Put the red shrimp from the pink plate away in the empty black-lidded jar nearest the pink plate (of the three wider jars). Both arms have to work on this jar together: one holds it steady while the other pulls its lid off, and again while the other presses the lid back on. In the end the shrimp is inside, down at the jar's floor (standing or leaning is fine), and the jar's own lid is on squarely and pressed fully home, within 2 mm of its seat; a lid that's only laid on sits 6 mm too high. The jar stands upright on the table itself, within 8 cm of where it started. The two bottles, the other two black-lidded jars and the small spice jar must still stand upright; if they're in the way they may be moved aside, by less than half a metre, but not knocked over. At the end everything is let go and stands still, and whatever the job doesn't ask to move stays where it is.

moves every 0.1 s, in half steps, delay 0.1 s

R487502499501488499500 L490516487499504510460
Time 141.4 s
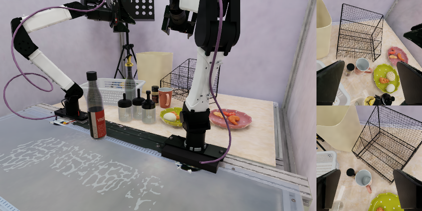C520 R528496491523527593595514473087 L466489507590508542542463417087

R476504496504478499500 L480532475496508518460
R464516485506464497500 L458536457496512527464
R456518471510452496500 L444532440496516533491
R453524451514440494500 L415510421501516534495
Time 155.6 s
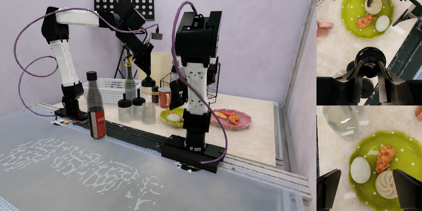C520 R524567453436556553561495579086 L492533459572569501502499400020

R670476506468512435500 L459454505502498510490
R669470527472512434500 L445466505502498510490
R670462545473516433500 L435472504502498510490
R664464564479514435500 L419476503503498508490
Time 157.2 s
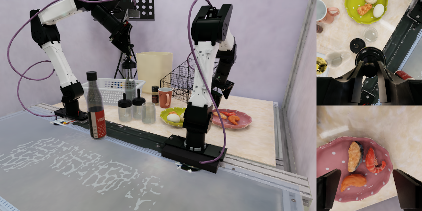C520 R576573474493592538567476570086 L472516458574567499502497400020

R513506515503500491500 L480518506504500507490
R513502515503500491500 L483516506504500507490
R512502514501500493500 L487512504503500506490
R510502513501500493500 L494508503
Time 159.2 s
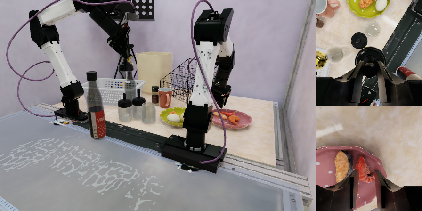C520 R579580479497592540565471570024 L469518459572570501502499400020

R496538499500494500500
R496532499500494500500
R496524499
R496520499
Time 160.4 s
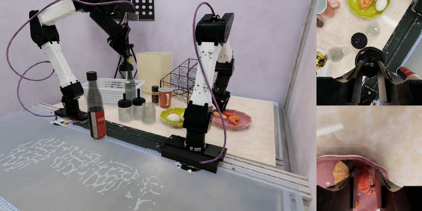C520 R579587479497592539564471571024 L469518459572570501502499400020

R496504496
R496502499
hold
hold
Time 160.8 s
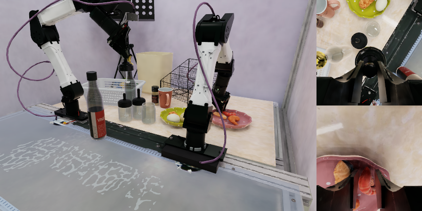C520 R579588479496592539563472573024 L469518459572570501502499400020

hold
hold
hold
hold
R499500499499502501476
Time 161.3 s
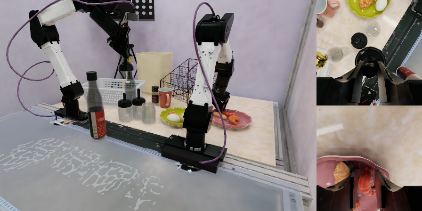C520 R578588479496592539563472573024 L469518459572570501502499400020

R500500497499502501476
R500500497499500501484
R500500497499502501485
R501500499499502501485
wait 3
R501494501501500499490
R500490503
R501480504506500497490
R503470506508500497490
R499452507513502498490
R492436509516502498490
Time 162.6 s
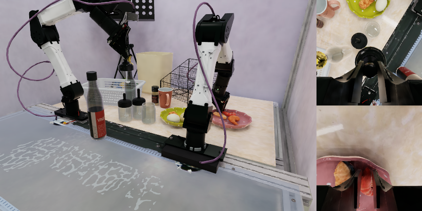C520 R578588479495592539563472573015 L469518459572570501502499400020

R473418507521502504490
R460406506524504510490
R432404498524504521490
R406412490523504531490
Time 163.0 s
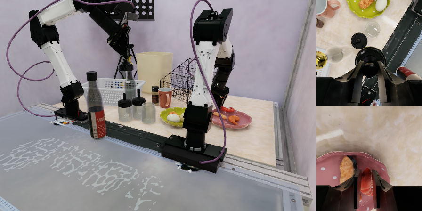C520 R575579478493589545565470570015 L469518459572570501502499400020

R375418482520502542490
R353422477519502549490
R341420474519502555490
R338418474518502559490
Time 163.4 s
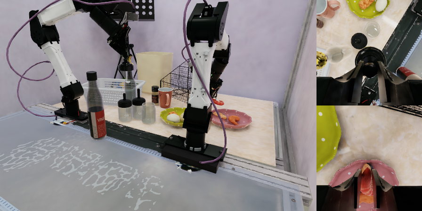C520 R563569477481583552570474567015 L469518459572570501502499400020

R338418474519502561490
R338418477518504562490
R340418479518504562490
R343412487522506560490
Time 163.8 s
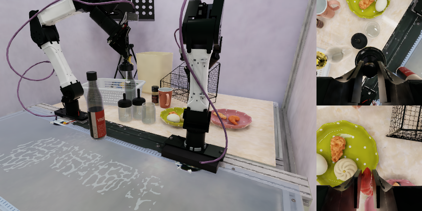C520 R537557471458569559576491565015 L469518459572570501502499400020

R349406493526506559490
R350404494529506559490
R357408495532502556490
R361414497533500555490
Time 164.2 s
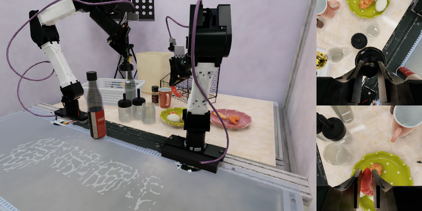C520 R517548467444555562576505564015 L469518459572570501502499400020

R378436499530500546490
R395454504529502539490
R424476513525504529490
R444490518523506522490
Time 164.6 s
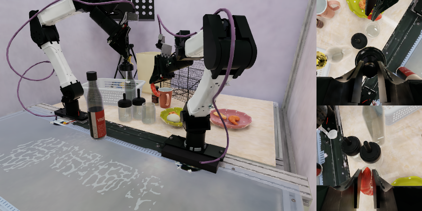C520 R496544461429537560569518570015 L469518459572570501502499400020

R468500525519508515490
R479508527519510510490
R491506527516510507490
R495500523516508504490
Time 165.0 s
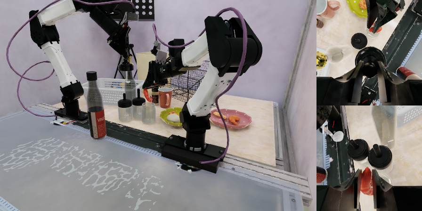C520 R488551460426532559567523571015 L469518459572570501502499400020

R498486523518508504490
R499476521518508504490
R500476520517508503490
R500476517517506503490
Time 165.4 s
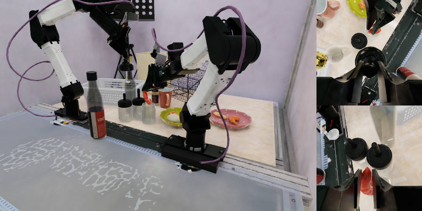C520 R488553460426532559567524570015 L469518459572570501502499400020

R500476517517506503490
R500476517517506503490
R500478517517506503490
R500480514514504503490
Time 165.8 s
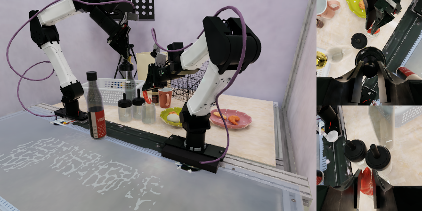C520 R488552461427531561568523570015 L469518459572570501502499400020

R500482508510502501490
R500486506506502503490
R500492500
R500496500
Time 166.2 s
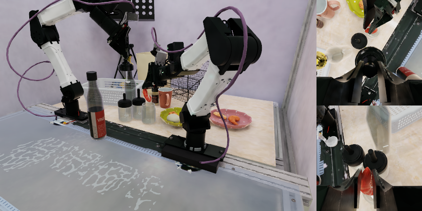C520 R488550463428527564569519570015 L469518459572570501502499400020

hold
R500504497
R500506497
R500504497
R500504497
R500504497
R500504497
R500504497
R500504497
R500504497
R499504499
R499504499
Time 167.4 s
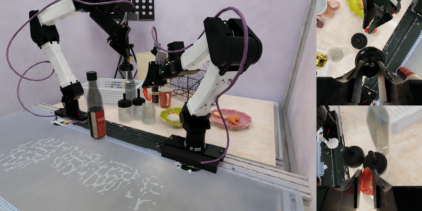C520 R488549463428526564569519570015 L469518459572570501502499400020

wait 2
R499500501503498500490
hold
R497504500504498501490
R497508500507498501490
R497518500507498501490
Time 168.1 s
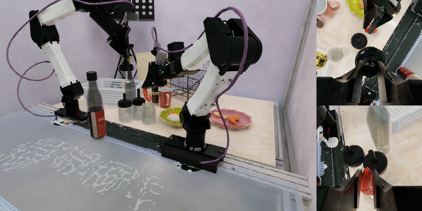C520 R488550462428527564569520569015 L469518459572570501502499400020

R494518503509498503490
R494520506511498503490
R494520506511498503490
R496518507511500503490
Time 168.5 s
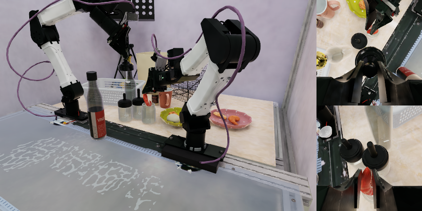C520 R488557461428528564569520569015 L469518459572570501502499400020

R496514510511500503490
R496514510511500503490
R497516509510500501490
R499516507509500503490
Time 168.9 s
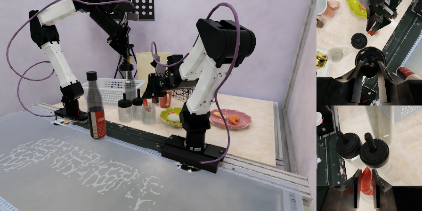C520 R488563461428528563569520570015 L469518459572570501502499400020

R500514506507500501490
R500508506507500501490
R500502506507500501490
R500496506507500501490
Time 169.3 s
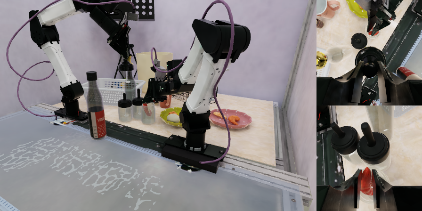C520 R488567461428529563569521569015 L469518459572570501502499400020

R500496506
R501496504
R501496504
R501496504
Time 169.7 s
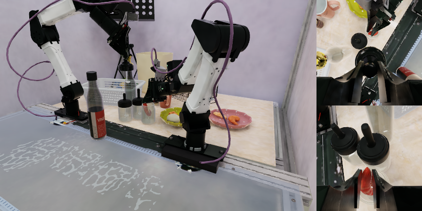C520 R488567461428528563569520570015 L469518459572570501502499400020

R501496504
R500496503
R500496503
R500496503
R500498503
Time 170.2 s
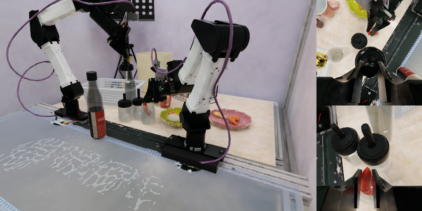C520 R488567461428527563569520570015 L469518459572570501502499400020

hold
hold
hold
hold
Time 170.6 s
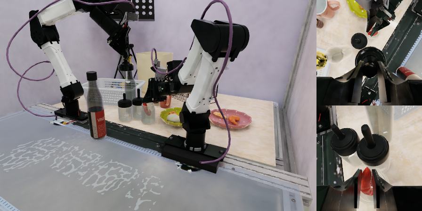C520 R488566461428527564569520570015 L469518459572570501502499400020

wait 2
R501500501500500500514
R501500501500500500514
R501496499500500500513
R500498494500498500500
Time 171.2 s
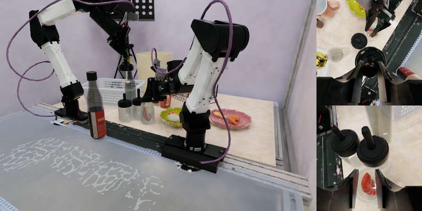C520 R487566462427526564569519570026 L469518459572570501502499400020

R501498482501492496500
R504498470500486492500
R513498455500476486500
R522504443498470479500
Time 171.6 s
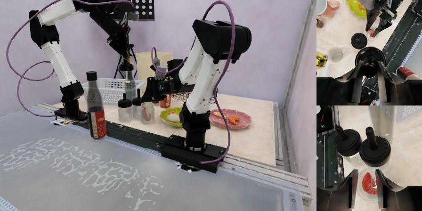C520 R487564460426525562566516573027 L469518459572570501502499400020

R539496446501466473500
R544480448504462470500
R552470458511462474500
R554474458512464479500
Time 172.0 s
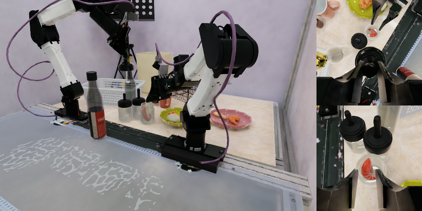C520 R494561456422531555559505581027 L469518459572570501502499400020

R557498467510474487500
R556510476508484494500
R537524488509492503500
R518534498507498507500
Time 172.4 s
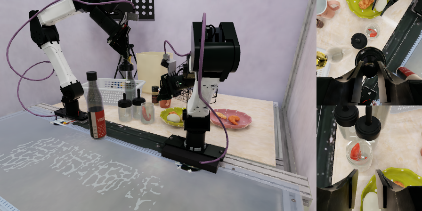C520 R505560455423533554555493583027 L469518459572570501502499400020

R490552490499494510500
R474562483495494511500
R470548485493494510500
R471534483493494510500
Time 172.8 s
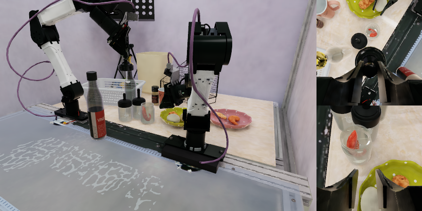C520 R506570453422532553555495583027 L469518459572570501502499400020

R482512493496496507500
R490502499494500506500
R493498499496500504500
R493500493493500504500
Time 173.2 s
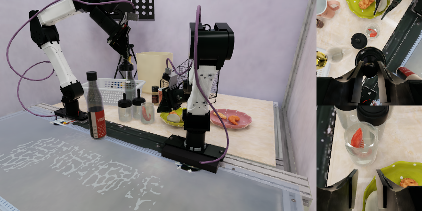C520 R503573453420531552553496584027 L469518459572570501502499400020

R494502492493500504500
R494504489490500504500
R496504490492498503500
R496502493494498503500
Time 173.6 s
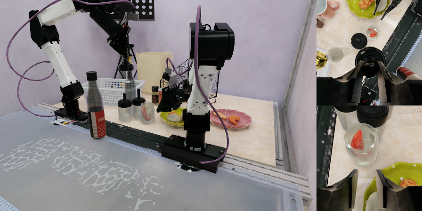C520 R503573453420530552554497584027 L469518459572570501502499400020

R497502494
R497502494
R497502494
R497502494
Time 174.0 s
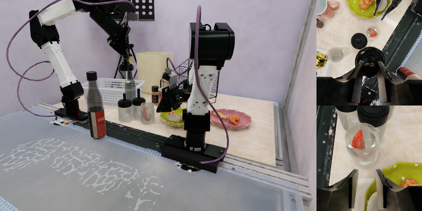C520 R503573453420530552554498584027 L469518459572570501502499400020

R497500497
hold
hold
hold
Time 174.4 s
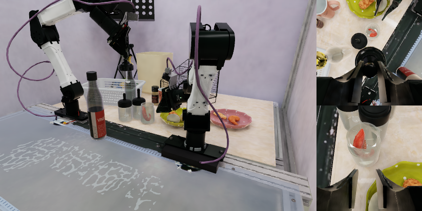C520 R503573452420531551553499584027 L469518459572570501502499400020

hold
hold
R501500501500500500540 L517496497500500494490
R501500501500500500540 L532490495498502490490
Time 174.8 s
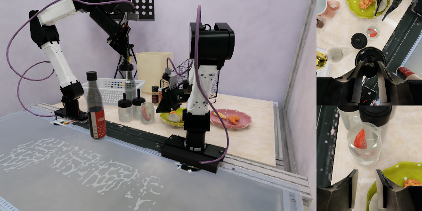C520 R503573452419531551553500585027 L469518459572570501502499400020

R501498501501500499540 L559490493498502484490
R501498501501500499521 L579494493498502484490
R501496501501502499516 L595506494498500484490
R501496504501502499507 L602518498498498484490
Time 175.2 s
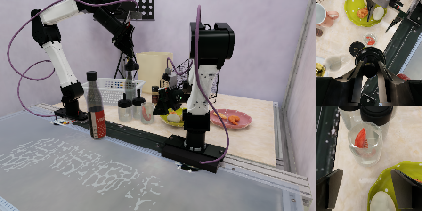C520 R502574452419531550553501585082 L476517457575566499501499400020

R502492510507502498500 L589538503498498484490
R504488515507504498500 L575558503498498487490
R502484527513506498500 L548586505500498494490
R499478538517508500500 L534598505
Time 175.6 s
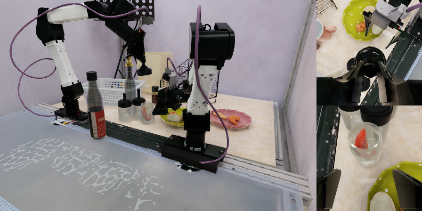C520 R502573452419530550553500585085 L488524456578562500501498400020

R489478548521510501500 L518604507500498500490
R482486553520512503500 L509602508500498500490
R472498549517512505500 L504584510500498500490
R467504546514512508500 L499572510500500500490
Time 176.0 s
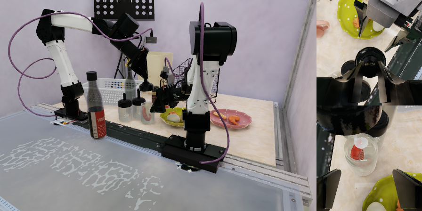C520 R499571456418526551552496585085 L489541456576565501502499400020

R465510539514512508500 L499548510
R465508536513512510500 L499534510500498500490
R471510527511512508500 L499518510
R476512522509512506500 L500510508
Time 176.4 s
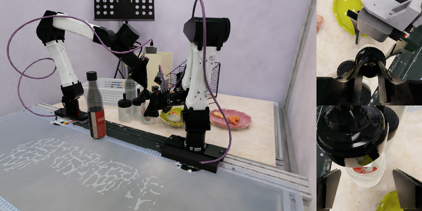C520 R493577457417525550551500586085 L489548457575566500501499400020

R486506517507512504500 L497512509
R492504514507510504500 L496514510
R499496516509510503500 L495514511
R503494514507510501500 L493514510
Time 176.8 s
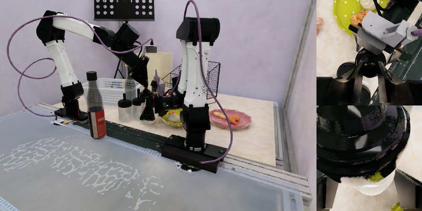C520 R489582457417525549551502586085 L489548457576565500501499400020

R504488513507510501500 L493514510
R506488511507510501500 L496508507
R506490511507508501500 L497502503
R506490511507508501500 L500496500
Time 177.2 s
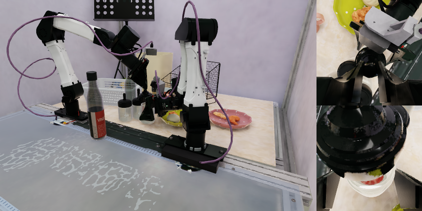C520 R488582458417524550552502585085 L488550458575566501502499400020

R504492510506506500500 L500496500
R504496507503506500500
R503500503
hold
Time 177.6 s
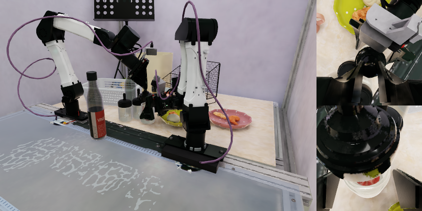C520 R489580459418523553555500584085 L489550458575566501502499400020

hold
hold
hold
hold
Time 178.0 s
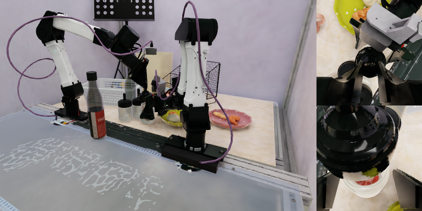C520 R489580459419522554555500583085 L488549458576565501502499400020

hold
hold
R499502499499498499460
R499502499500498500460
R499502499500498500460
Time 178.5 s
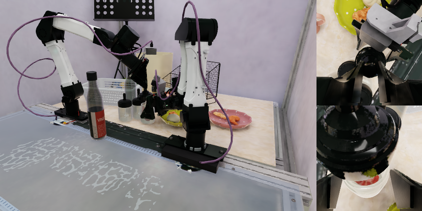C520 R489580459419522554555500583070 L488549458576565501502499400020

R500502497499498499460
R500502500500498500460
R500502500500498500460
hold
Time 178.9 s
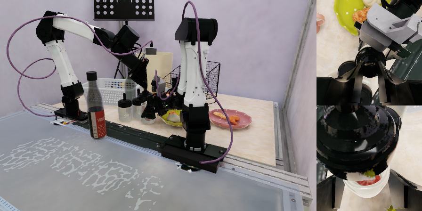C520 R489580459419522554555500583065 L488549458576565501502499400020

hold
hold
hold
hold
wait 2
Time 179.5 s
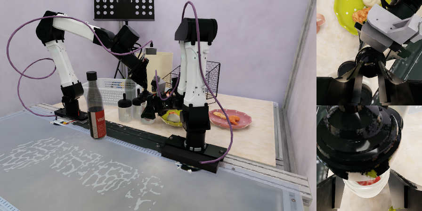C520 R489580459418522553554500584065 L488549458576565501502499400020

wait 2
L500508503
L499520504
L499528504
L500530503
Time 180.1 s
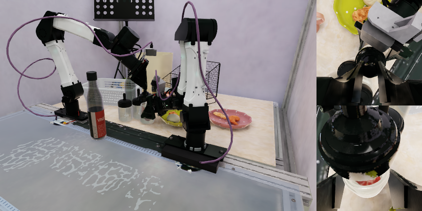C520 R489580459418522553554500584065 L488551458575566501502499400020

L506526500499500499490
L510526498499500501490
L507538501500500508490
L506552500500500514490
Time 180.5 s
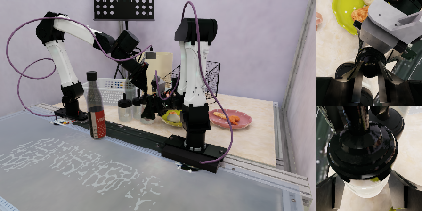C520 R489580459418522553554500584065 L489554458576565501502499400020

L499560501502500516490
L490564502502500516490
L483558503500500511490
L476562502500500511490
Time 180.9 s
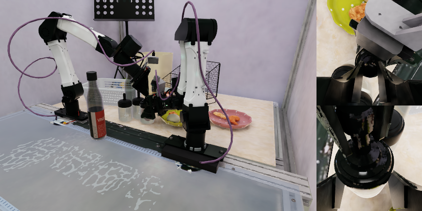C520 R489580459418522552554500584065 L490558458575566500502498400020

L470570502502500513490
L467576502503500517490
L462586502503500520490
L456594502503500525490
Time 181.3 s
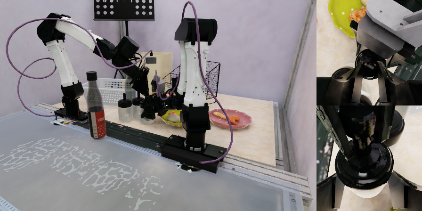C520 R488580459418522552554500584065 L490559458579562500502497400020

L452596504505500527490
L448600502505500530490
L445602502506500534490
L442606505506498537490
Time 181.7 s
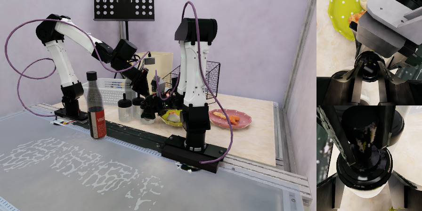C520 R489580459418522552554500584065 L491560458582557499501496400020

L441610507506498540490
L441608507506498542490
L438612507508498544490
L435612507508498544490
